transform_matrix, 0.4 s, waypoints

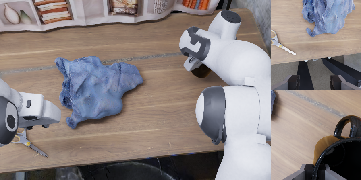R 613 -372 149, 3 15 -99, 50 -86 -11, 6. L 352 228 308, -2 -23 -97, -9 -97 23, 42. Camera 2 -31 1127, 47 -6 -88, -12 -99 0
right matrix: 0.868 0.495 0.031 0.613 0.486 -0.861 0.148 -0.372 0.100 -0.113 -0.989 0.149; gripper: 0.006
left matrix: 0.995 -0.094 -0.022 0.352 -0.096 -0.969 -0.229 0.228 0.000 0.230 -0.973 0.308; gripper: 0.042

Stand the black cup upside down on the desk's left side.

right matrix: 0.838 0.543 0.052 0.587 0.487 -0.788 0.376 -0.338 0.246 -0.290 -0.925 0.219; gripper: 0.000
left matrix: 0.978 -0.203 -0.051 0.384 -0.206 -0.887 -0.413 0.204 0.038 0.414 -0.909 0.313; gripper: 0.043
